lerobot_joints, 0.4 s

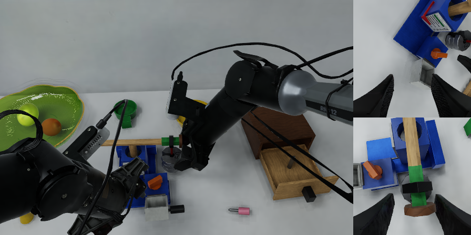R joints 30 120 -88 38 49 -75, 370 18 62, 8 50 -86, 99 -14 1, 55. L joints -35 81 -42 3 30 -84, 246 112 92, 34 -22 -91, 61 -69 39, 49. Camera 8 25 540, 69 0 -72, -3 -100 -3
{"right_j1.pos": 30.5, "right_j2.pos": 120.3, "right_j3.pos": -87.5, "right_j4.pos": 37.9, "right_j5.pos": 48.6, "right_j6.pos": -74.9, "right_grip.pos": 55, "left_j1.pos": -35.1, "left_j2.pos": 81.3, "left_j3.pos": -41.8, "left_j4.pos": 3.2, "left_j5.pos": 29.9, "left_j6.pos": -83.7, "left_grip.pos": 49}

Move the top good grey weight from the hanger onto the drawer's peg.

{"right_j1.pos": 32.4, "right_j2.pos": 122.8, "right_j3.pos": -90.9, "right_j4.pos": 36.9, "right_j5.pos": 48.1, "right_j6.pos": -72.2, "right_grip.pos": 57, "left_j1.pos": -35.1, "left_j2.pos": 81.3, "left_j3.pos": -41.8, "left_j4.pos": 3.2, "left_j5.pos": 29.9, "left_j6.pos": -83.7, "left_grip.pos": 50}
